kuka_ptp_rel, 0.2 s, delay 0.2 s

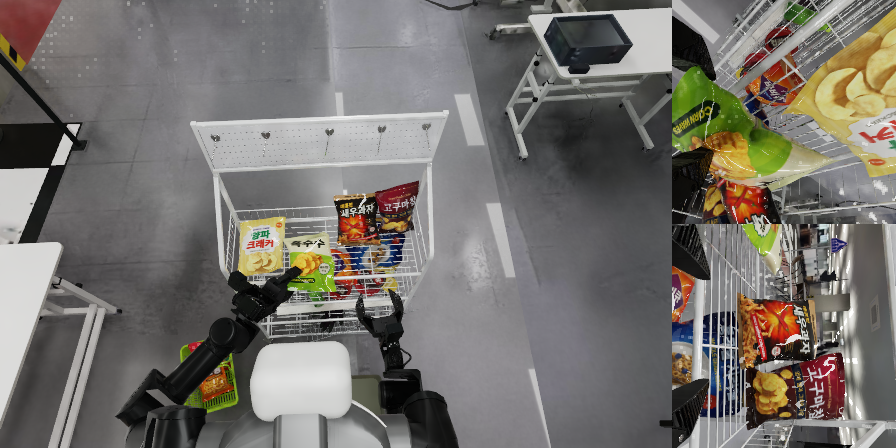R joints 22 0 0 -98 -4 -14 10, 447 -202 61, 99 15 -8, 14 -99 -6, 94. L joints -15 39 -37 -115 129 -8 47, 477 53 78, 55 -48 -68, 56 -39 73, 65. Camera 38 -48 1269, 48 -2 -88, -4 -100 1

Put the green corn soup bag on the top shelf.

L: PTP_REL {A1 -1.60, A2 -1.78, A3 0.33, A4 4.13, A5 -0.18, A6 2.42, A7 -0.67}
L: GRIP(40.2)
